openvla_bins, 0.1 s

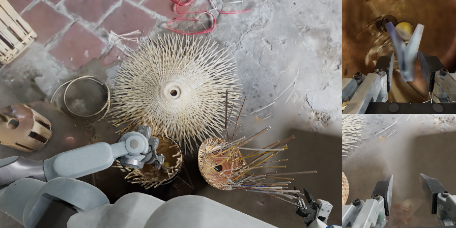R 491 288 921, 11 -52 85, 98 21 0, 37. L -54 204 1019, 21 35 91, 97 4 -24, 32. Camera 1187, 0 -34 -94

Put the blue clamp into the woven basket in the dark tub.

119 122 130 127 127 135 90 130 131 137 129 128 129 0
